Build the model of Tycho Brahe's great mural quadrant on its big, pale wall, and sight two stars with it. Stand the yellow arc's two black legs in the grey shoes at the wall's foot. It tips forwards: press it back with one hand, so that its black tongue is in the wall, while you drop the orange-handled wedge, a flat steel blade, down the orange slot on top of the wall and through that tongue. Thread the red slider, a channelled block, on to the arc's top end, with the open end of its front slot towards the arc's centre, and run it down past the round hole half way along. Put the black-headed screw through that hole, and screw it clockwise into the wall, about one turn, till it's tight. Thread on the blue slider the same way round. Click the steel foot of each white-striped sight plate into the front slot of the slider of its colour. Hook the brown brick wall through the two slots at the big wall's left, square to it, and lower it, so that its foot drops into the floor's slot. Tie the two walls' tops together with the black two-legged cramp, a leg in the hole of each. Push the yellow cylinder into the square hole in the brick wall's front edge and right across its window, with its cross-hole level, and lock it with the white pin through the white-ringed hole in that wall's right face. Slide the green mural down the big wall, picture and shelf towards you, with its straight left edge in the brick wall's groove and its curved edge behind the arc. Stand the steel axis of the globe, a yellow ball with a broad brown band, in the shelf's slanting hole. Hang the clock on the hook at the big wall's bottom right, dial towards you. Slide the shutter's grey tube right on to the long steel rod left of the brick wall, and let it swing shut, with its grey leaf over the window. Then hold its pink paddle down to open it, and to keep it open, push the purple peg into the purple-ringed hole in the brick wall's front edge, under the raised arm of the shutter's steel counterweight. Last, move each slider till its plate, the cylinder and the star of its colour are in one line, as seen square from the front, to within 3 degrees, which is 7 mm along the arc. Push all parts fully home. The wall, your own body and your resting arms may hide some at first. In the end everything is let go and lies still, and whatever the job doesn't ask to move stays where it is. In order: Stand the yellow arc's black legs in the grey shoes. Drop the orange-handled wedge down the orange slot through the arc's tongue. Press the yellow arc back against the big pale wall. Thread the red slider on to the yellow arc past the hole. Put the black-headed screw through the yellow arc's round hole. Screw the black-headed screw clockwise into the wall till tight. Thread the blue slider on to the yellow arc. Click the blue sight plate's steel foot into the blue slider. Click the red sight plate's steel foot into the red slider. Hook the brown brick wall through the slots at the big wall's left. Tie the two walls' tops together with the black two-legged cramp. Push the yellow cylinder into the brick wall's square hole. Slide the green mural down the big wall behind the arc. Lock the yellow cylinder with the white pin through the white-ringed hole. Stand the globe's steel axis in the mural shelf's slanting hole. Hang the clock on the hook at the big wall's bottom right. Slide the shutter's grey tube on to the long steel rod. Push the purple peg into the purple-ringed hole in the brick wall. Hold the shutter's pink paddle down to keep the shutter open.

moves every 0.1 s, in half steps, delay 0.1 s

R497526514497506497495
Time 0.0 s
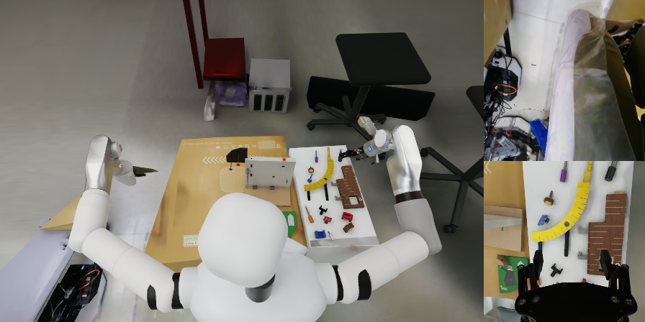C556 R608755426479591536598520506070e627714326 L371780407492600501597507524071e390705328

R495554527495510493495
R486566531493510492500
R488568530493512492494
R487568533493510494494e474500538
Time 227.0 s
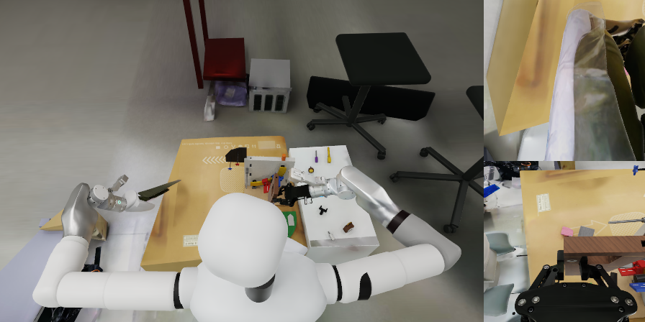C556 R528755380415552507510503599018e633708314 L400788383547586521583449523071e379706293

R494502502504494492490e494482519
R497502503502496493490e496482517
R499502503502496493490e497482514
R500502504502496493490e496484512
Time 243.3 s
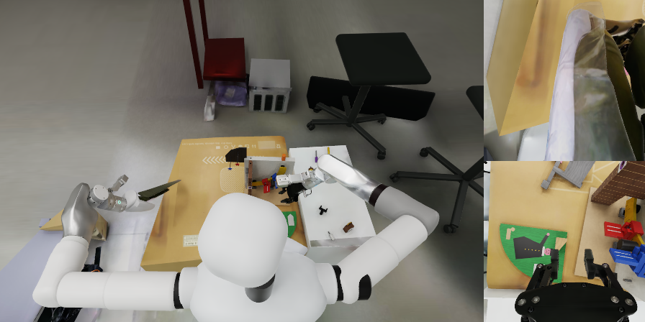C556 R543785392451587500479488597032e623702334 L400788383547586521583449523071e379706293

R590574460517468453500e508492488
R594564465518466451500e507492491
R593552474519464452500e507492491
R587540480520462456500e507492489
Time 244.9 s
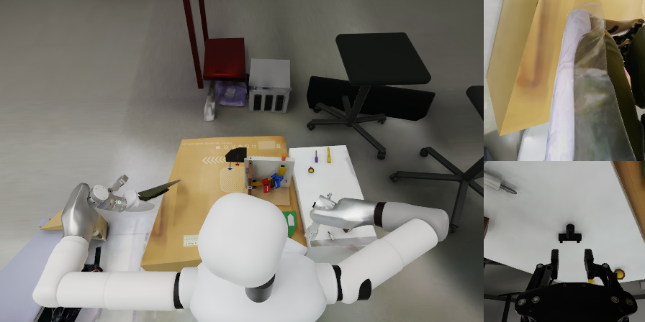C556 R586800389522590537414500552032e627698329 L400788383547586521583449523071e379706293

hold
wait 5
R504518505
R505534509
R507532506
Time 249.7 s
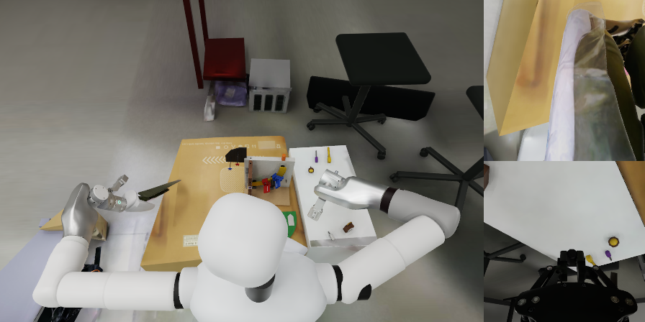C556 R586780397519594528418499557011e626687328 L400788383547586521583449523071e379706293

R474520486478522521490e488502519
R465520485476524526490e485504523
R453514488475528531490e486504525
R440508493474530533490e483506528
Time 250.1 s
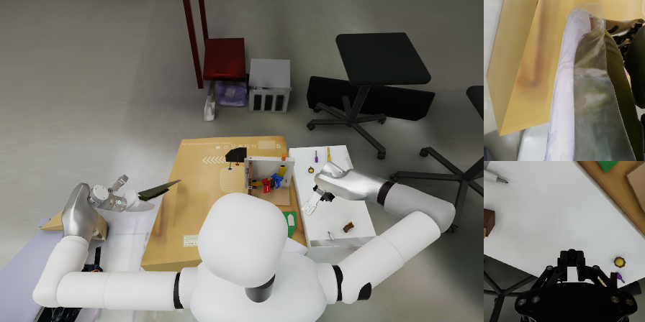C556 R579783393503600509431496572011e623687332 L400788383547586521583449523071e379706293

R427498499474532538490e481508529
R417488507475532541490e479508529
R411476518476534543490e479510529
R406464529476534545490e477512530
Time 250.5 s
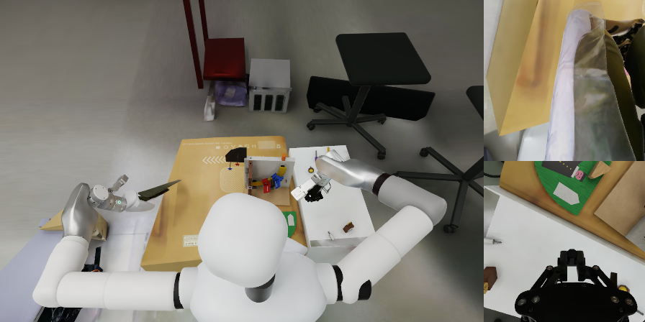C556 R562781394473596493452493587011e620688337 L400788383547586521583449523071e379706293

R403454538480532548490e476512528
R407444548481532548490e478512527
R412436556483530547490e478514525
R421430562485528546490e478514525
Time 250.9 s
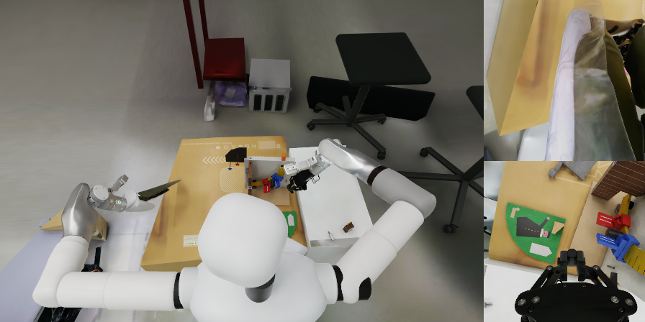C556 R542769403439579490476494597011e615691343 L400788383547586521583449523071e379706293

R431428562487528545490e481514522
R442428562490526542490e481514518
R454434560492522537490e483514517
R465440554495518532490e484512515
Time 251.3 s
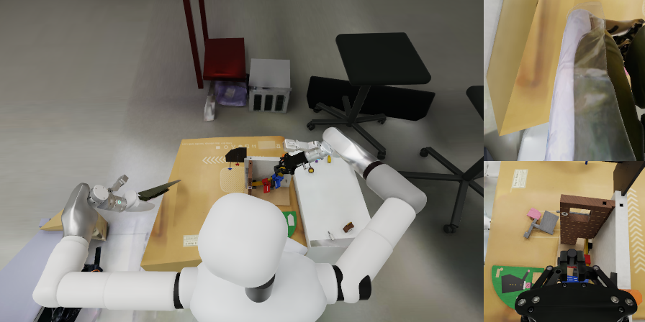C556 R530753416417556499497497600011e612693346 L400788383547586521583449523071e379706293

R476450545495514526490e487510511
R483464534496510518490e490508508
R490480519498506511490e495504504
R493494505e498502501
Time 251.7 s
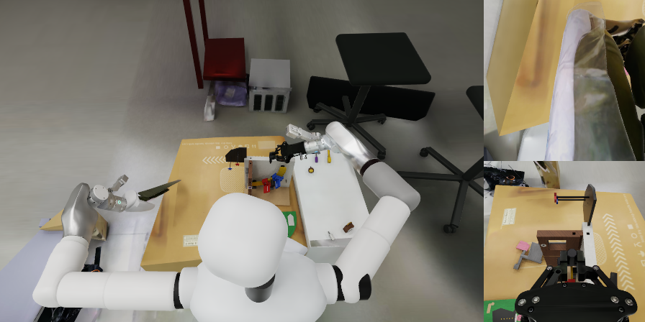C556 R526745423410543504505500600011e610695348 L400788383547586521583449523071e379706293

hold
hold
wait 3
R476516509
R451530518
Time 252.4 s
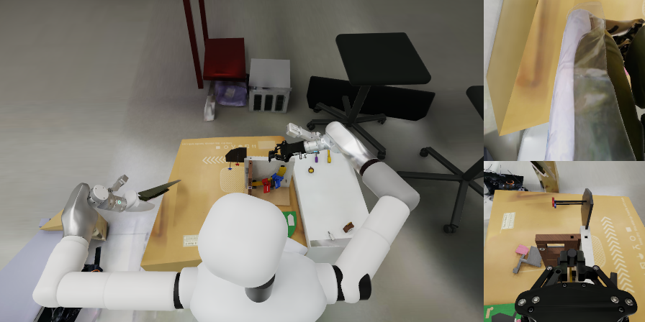C556 R525746424410543505506500600011e608695350 L400788383547586521583449523071e379706293

R442532517
R465516509
R471512509
R473512512
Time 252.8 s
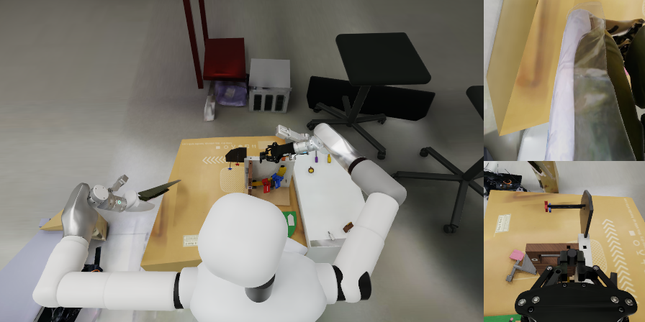C556 R517751427410543505505500600011e602698354 L400788383547586521583449523071e379706293

R467514508
R473510508
R485504506e484492508
R489502504e488490507
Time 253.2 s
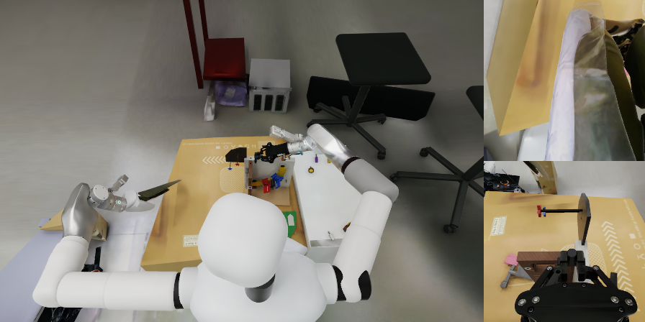C556 R511753428409542504505501600011e598699356 L400788383547586521583449523071e379706293

R491502505
R489500504
R489502506
R489504506
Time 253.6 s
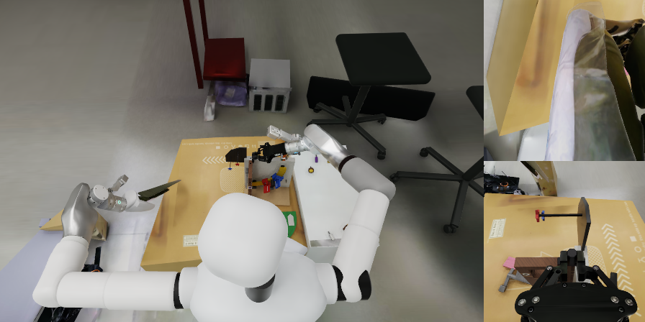C556 R509754429410543504505500600011e596699357 L400788383547586521583449523071e379706293

R489506504
R490504502
R496502501
hold
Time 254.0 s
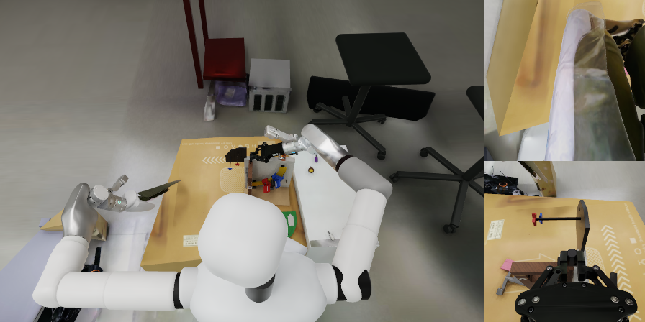C556 R507754429410543504505500600011e595699358 L400788383547586521583449523071e379706293

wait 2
R500504500
R499508498502500499490
R499510498
R499508498
R501510502
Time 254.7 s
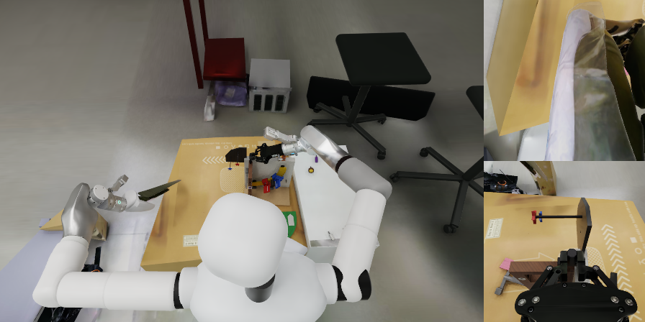C556 R507756429410543505505500600011e595700358 L400788383547586521583449523071e379706293

R503512501
R500508500
hold
hold
